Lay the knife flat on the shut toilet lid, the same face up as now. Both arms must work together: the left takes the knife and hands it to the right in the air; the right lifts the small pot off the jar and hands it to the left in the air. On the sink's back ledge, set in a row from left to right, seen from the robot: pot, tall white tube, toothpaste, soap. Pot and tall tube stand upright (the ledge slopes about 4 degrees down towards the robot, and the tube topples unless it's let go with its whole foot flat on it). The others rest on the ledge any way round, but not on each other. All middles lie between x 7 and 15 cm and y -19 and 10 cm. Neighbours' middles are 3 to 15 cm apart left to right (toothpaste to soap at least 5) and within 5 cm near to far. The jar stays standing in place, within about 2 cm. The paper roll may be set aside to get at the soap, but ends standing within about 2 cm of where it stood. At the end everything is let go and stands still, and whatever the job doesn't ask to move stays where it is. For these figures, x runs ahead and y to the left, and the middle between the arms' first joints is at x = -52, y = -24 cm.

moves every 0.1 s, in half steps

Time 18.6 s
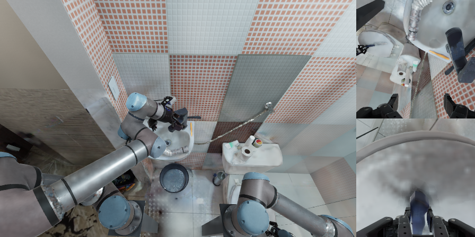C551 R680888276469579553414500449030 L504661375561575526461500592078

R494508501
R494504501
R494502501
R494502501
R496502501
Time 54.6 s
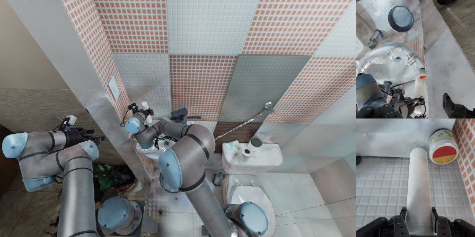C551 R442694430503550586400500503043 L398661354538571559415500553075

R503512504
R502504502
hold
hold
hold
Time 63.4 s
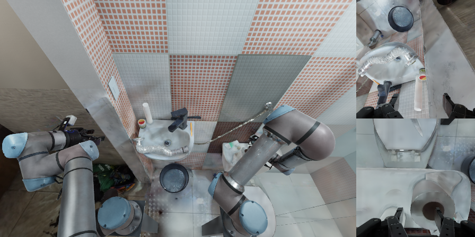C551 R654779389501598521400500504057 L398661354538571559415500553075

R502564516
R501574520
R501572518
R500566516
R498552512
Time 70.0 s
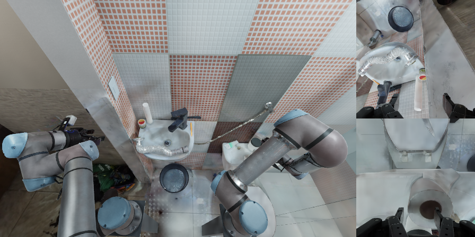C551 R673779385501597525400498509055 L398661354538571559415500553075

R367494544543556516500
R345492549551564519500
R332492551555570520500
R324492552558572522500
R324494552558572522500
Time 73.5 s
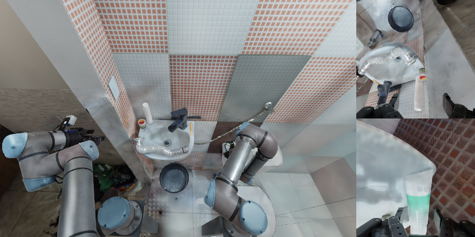C551 R629805421532558575452442566055 L398661354538571559415500553075

R510524529
R507516519500500502460
R503510510500500502460
R503506506500500502460
R500504502
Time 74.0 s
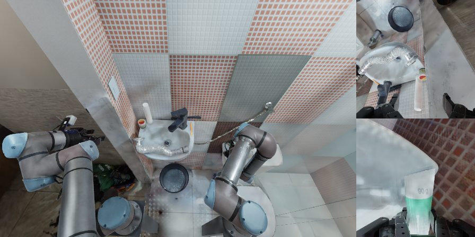C551 R630807424532558575452442566039 L398661354538571559415500553075

R500502502500500500461
R500502500500500500462
R500502500500500500462
hold
R497490496
R495478493
R489446481
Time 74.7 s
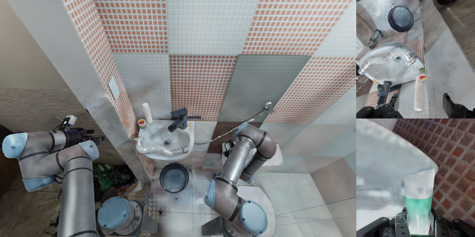C551 R630807424531558575452442566039 L398661354538571559415500553075

R484416472
R473380453
R464358434
R455340412
R447328397
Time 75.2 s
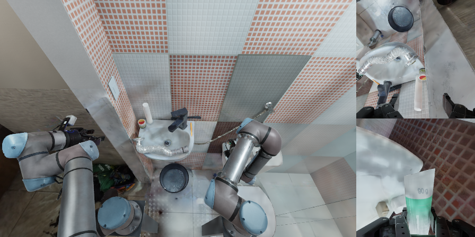C551 R625791416531559575452442566039 L398661354538571559415500553075

R437322388
R431318385498500500490
R419318390496496501490
R410318396494494501490
R398320408490490501490
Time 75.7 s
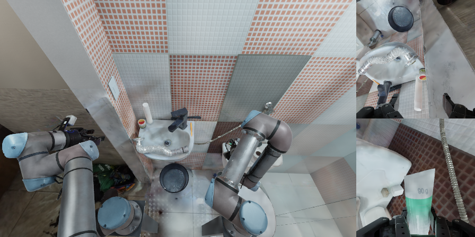C551 R614765400530560574452443566039 L398661354538571559415500553075

R385322418486486502490
R369326432482482503490
R360328439478480503490
R351332445479478505490
R345332448477476505490
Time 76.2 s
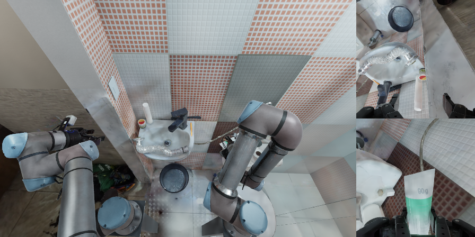C551 R595739391522567571447448567039 L398661354538571559415500553075

R343334450477476505490
R341334450475474506490
R341336450474476504490
R339338451474476504490
R336346457478478503490
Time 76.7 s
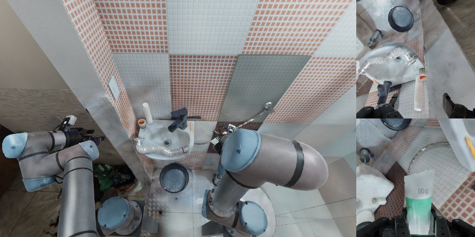C551 R572715385511577563440455566039 L398661354538571559415500553075

R331356464480478503490
R323374475482482505490
R316390484486484504490
R306412498490488501490
R297430509492492501490
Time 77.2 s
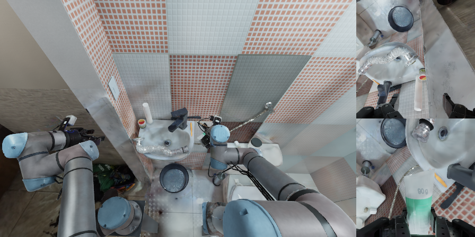C551 R545697382504582557435459564039 L398661354538571559415500553075

R287448521496494501490
R280464530
R277474534
R273480537
R273482539
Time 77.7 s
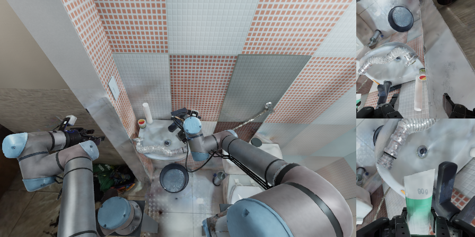C551 R513691387503583555434460564039 L398661354538571559415500553075

R271484539
R283490550
R292498558
R322516584
R348532607
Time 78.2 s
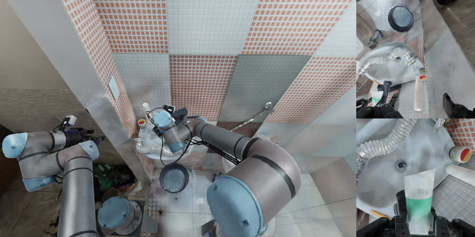C551 R482691395503583555434460563039 L398661354538571559415500553075

R384556632
R413576652
R438596646
R458610640
R474626613
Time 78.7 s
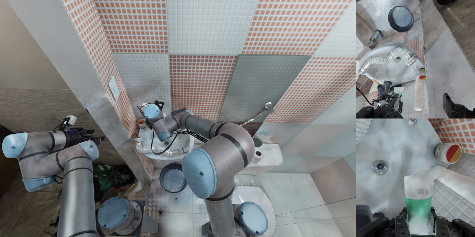C551 R468702416503583555434460563039 L398661354538571559415500553075

R484636587
R491632564
R495626547
R499606533
R499588524
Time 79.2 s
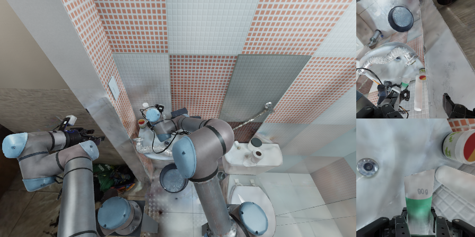C551 R466722425503583555434460563039 L398661354538571559415500553075

R500568516
R502554512
R501540510
R501528508
R501518506
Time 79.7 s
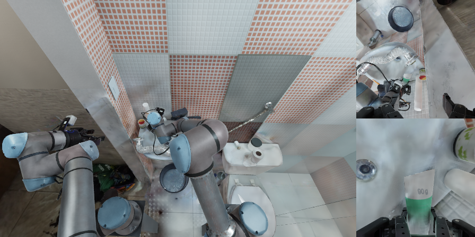C551 R466730427503583555434460563039 L398661354538571559415500553075

R501508504
R500504502
hold
hold
R502498502500500500514
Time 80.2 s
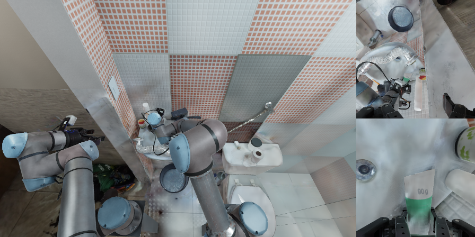C551 R466731427503583555434460563039 L398661354538571559415500553075

R502498502500502500512
R502500500500502500512
R502500500500500500512
R499488496500500500507
R499478494
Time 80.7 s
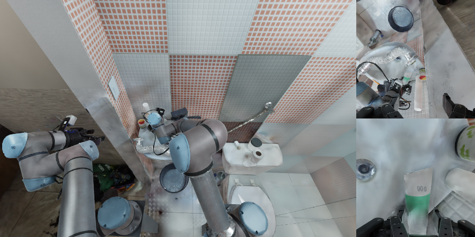C551 R467731427503583555434460564051 L398661354538571559415500553075

R500448488
R500418484
R497398482
R495386482
R496410484
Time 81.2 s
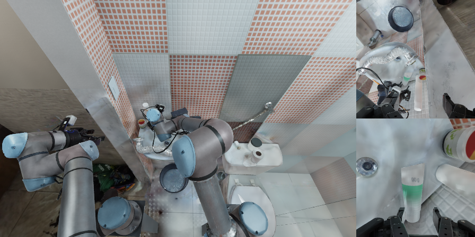C551 R467720426503583555434460564051 L398661354538571559415500553075

R495436491
R495460495
R495478497
R495488497
R496492499
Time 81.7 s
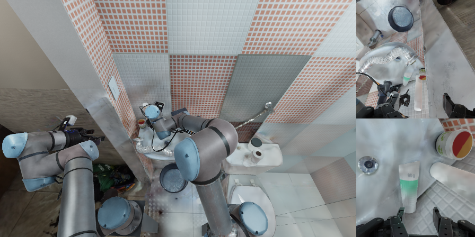C551 R467714425503583555434460564051 L398661354538571559415500553075

R498494498
R498496498
hold
hold
hold
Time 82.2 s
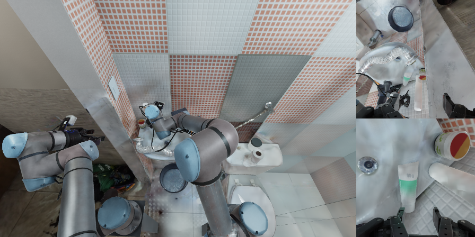C551 R466713425503583555434460563051 L398661354538571559415500553075

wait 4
R502492486
R502482473
R503454435
R502426401
R505406370
R511392351
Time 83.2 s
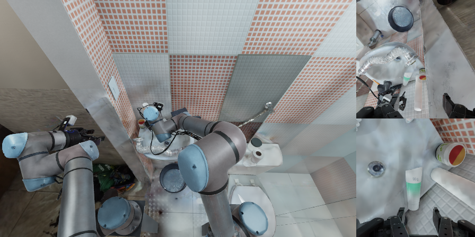C551 R467705414503583555434460563051 L398661354538571559415500553075

R531396348502496498500
R549404353501494496500
R582424371503490493500
R609440387503486490500
R645464410504480487500
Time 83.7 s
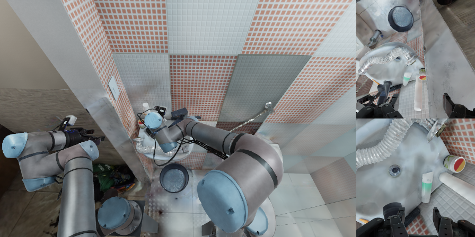C551 R475692393503583556430461560051 L398661354538571559415500553075

R672480429504478485500
R694496442504474485505
R705504450506472485505
R713510453506472483507
R716512455506470483507
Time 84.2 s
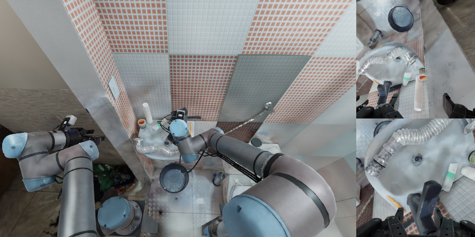C551 R504691385501581558420466549055 L398661354538571559415500553075

R716516459506470483500
R715518461506470483500
R708530470508470483500
R703540477508470483500
R696558488508470483500
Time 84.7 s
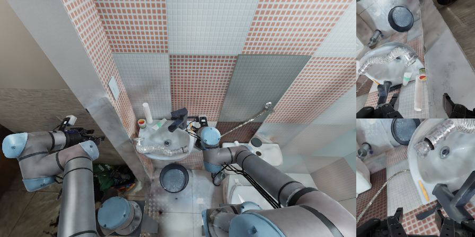C551 R536695380499579561411472535058 L398661354538571559415500553075

R690572499508468483500
R682590514507468481500
R675606525507468481500
R669620536507468481500
R666632543507468481500
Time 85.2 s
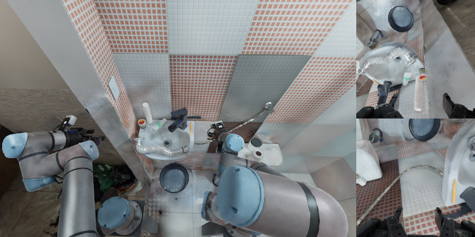C551 R563709383496577563404480519058 L398661354538571559415500553075

R662638547507468481500
R663642549507468481500
R661644549506468483500
R661646551506468483500
R661646553506468483500
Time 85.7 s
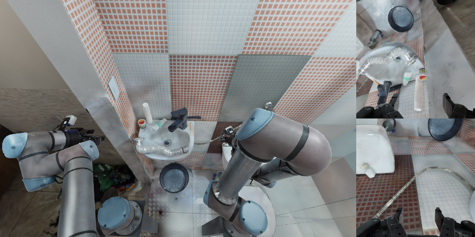C551 R587730390493576565401489502058 L398661354538571559415500553075

R659648554508468483500
R654650559506472483500
R649654563506474485500
R638658571504480487500
R629662578505484489500
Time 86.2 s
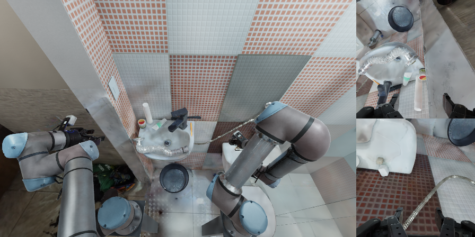C551 R609752400489575565401497487058 L398661354538571559415500553075

R618666588503488493500
R611668595501492496500
R601670597
R593672596
R579666582
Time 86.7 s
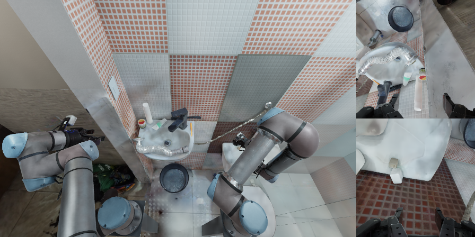C551 R626776414489574566401500483058 L398661354538571559415500553075

R565662569
R546634550
R533610536
R519574521
R512546510
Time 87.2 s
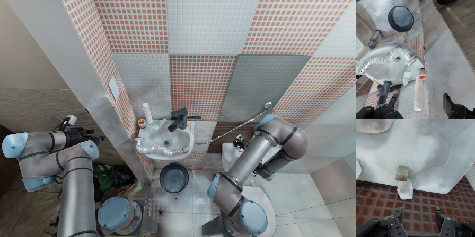C551 R633795421488574566402500483058 L398661354538571559415500553075

R505526505
R502514502
R500508500
R500506500
R500504500
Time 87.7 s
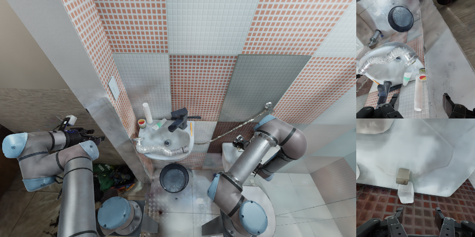C551 R633797422488574566402500483058 L398661354538571559415500553075

hold
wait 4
R502506502
R503512504
R508530511
R512546516500502500500
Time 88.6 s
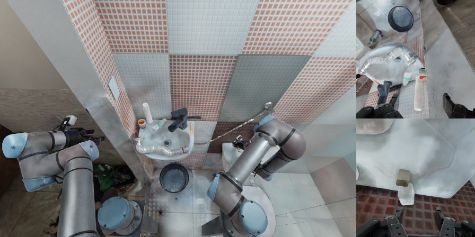C551 R634799422488575566402500483058 L398661354538571559415500553075

R515558520
R518568524
R515566522
R515562520
R510548515
